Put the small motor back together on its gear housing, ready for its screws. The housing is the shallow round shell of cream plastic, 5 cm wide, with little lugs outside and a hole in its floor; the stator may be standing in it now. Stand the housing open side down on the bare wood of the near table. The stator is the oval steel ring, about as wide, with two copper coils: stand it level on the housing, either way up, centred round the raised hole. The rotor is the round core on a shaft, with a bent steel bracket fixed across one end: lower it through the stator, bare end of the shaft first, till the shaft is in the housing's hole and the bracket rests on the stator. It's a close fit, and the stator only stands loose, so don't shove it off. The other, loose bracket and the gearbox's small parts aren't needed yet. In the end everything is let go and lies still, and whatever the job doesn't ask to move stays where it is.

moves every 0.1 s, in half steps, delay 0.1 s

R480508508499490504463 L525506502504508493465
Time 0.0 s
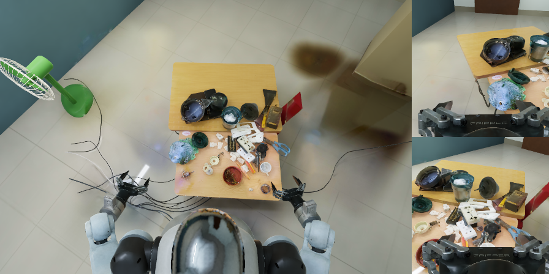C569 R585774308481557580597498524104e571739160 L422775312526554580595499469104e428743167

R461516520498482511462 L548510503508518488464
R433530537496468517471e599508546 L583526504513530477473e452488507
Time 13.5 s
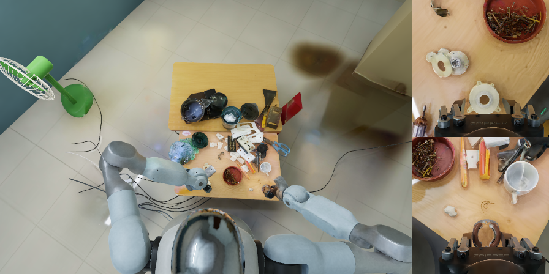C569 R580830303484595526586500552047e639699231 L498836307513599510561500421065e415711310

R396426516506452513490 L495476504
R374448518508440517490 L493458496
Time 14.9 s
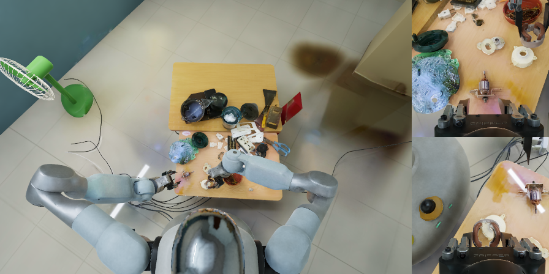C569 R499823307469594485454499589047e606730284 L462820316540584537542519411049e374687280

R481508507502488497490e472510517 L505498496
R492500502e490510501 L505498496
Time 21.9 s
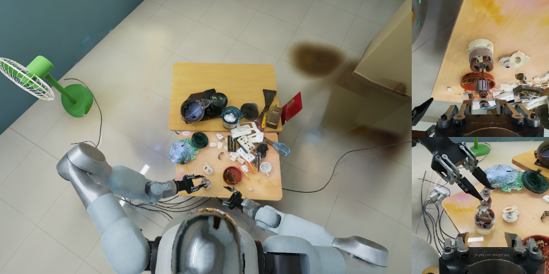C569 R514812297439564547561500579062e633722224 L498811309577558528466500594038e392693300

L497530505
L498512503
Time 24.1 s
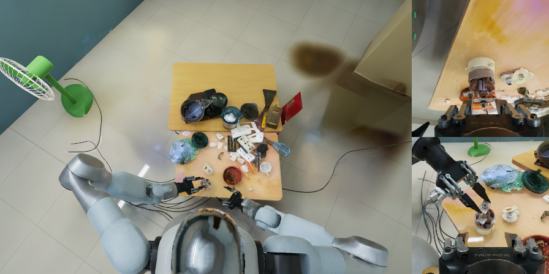C569 R514812297439564547561500579062e633722224 L497820309576558528465500594038e388704295

hold
L500500500500500500515
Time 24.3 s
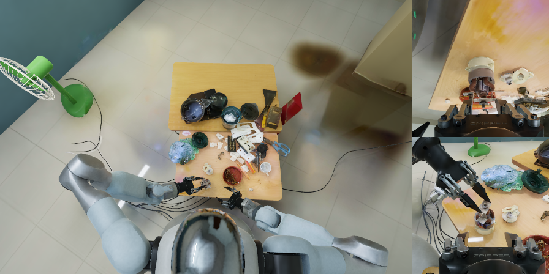C569 R514812297439564547561500579062e633722224 L497820309576558528465500594038e388704295

L501500498500500500515
L500500500500500500512
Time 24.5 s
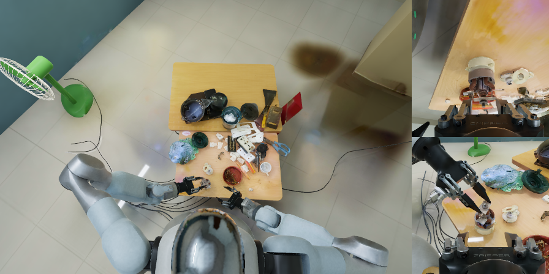C569 R514812297439564547561500579062e633722224 L497820309576558528465500594044e388704295

hold
L486486493e471492474
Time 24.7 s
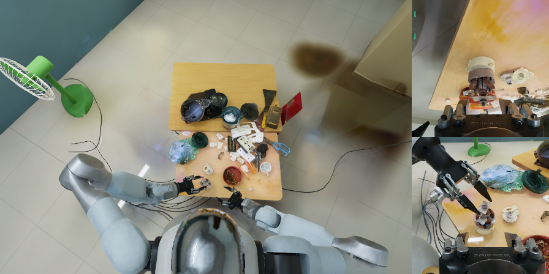C569 R514812297439564547561500579062e633722224 L497820309576558528465500594052e387704294

L470472488e455480459
L460452484498498499520
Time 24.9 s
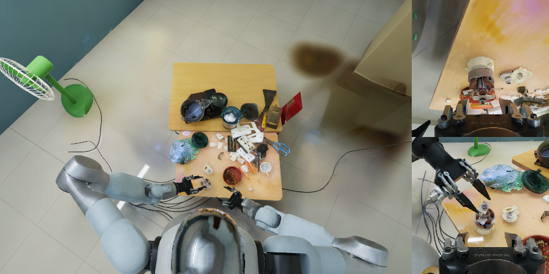C569 R514812297439564547561500579062e633722224 L495819308576558528465500594052e385703291

L460436484498500499520
L467442488500500500514
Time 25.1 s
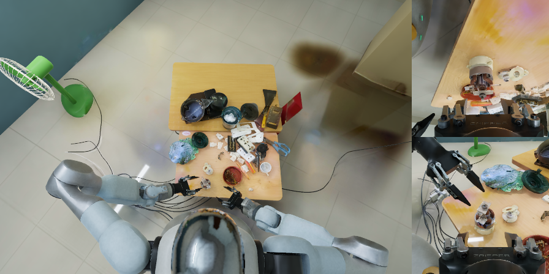C569 R514812297439564547561500579062e633722224 L491814307576558528465501594063e379699286

L477452492
L490474493e478486469
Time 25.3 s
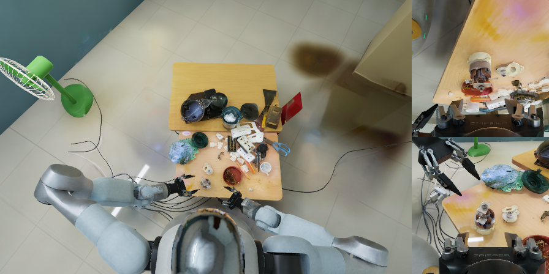C569 R514812297439564547561500579062e633722224 L487809306576558528465501594071e375694281

L499490497e489498483
L504496498
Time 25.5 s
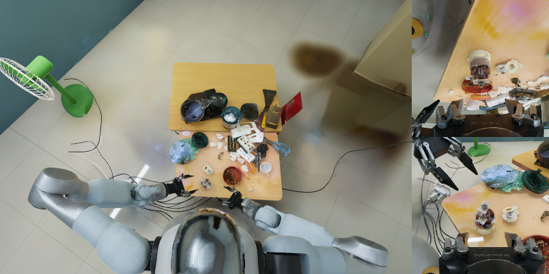C569 R514812297439564547561500579062e633722224 L486807306576558528465500594071e373692279

L502498497
hold
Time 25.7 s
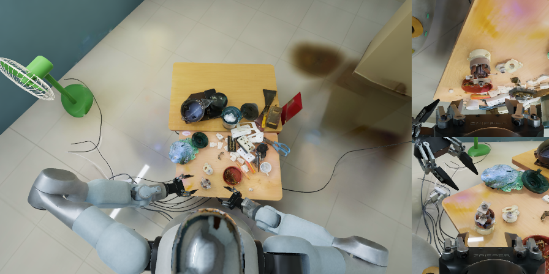C569 R514812297439564547561500579062e633722224 L486806306576558528465500594071e373693278

hold
hold
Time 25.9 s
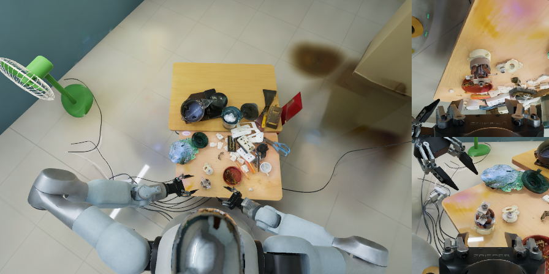C569 R514812297439564547561500579062e633722224 L486806306576558528465501594071e373693278

hold
hold
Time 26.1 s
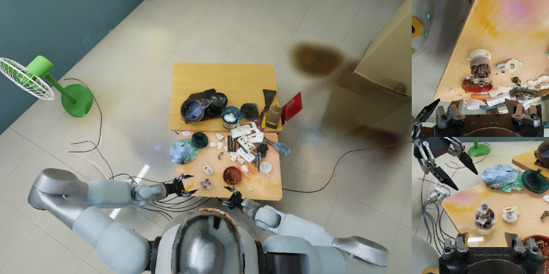C569 R514812297439564547561500579062e633722224 L486806305576558528465501594071e373693278

hold
hold
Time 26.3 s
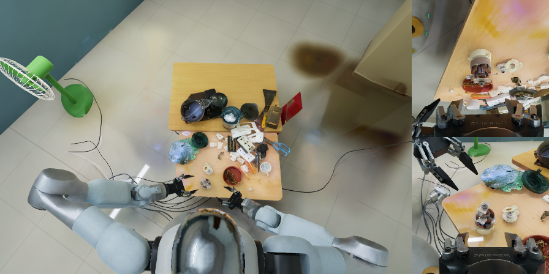C569 R514812297439564547561500579062e633722224 L486806305576558528465501594071e373693278

hold
hold
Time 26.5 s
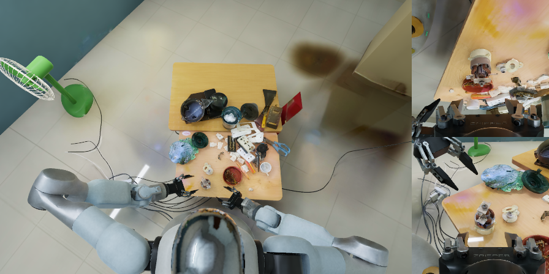C569 R514812297439564547561500579062e633722224 L486806305576558528465501594071e373693278

hold
hold
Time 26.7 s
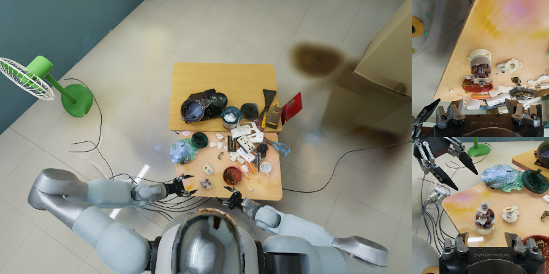C569 R514812297439564547561500579062e633722224 L486806305576558528465501594071e373693278

done
